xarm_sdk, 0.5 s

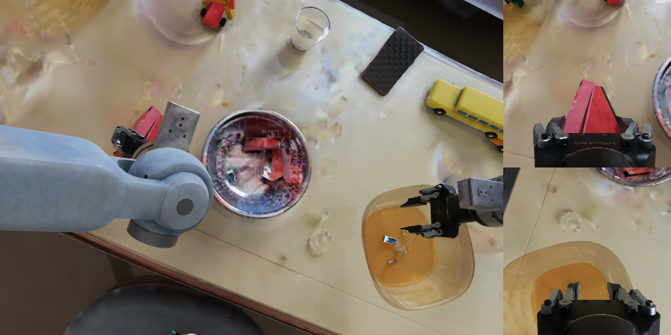R 438 -347 115, -10 17 -98, 99 14 -7, 41. L 458 161 127, 37 22 -90, -2 -97 -25, 77. Camera 293 79 862, 21 -14 -97, 22 -96 19
right.set_servo_cartesian([438.0, -347.3, 114.5, -175.7, -10.3, 97.6])
right.set_gripper_position(339)
left.set_servo_cartesian([457.5, 160.6, 126.7, -164.5, -20.8, -7.0])
left.set_gripper_position(630)

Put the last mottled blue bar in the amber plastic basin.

right.set_servo_cartesian([440.8, -193.6, 116.9, -178.6, -6.1, 111.7])
right.set_gripper_position(345)
left.set_servo_cartesian([457.4, 160.4, 126.7, -164.5, -20.8, -7.1])
left.set_gripper_position(616)
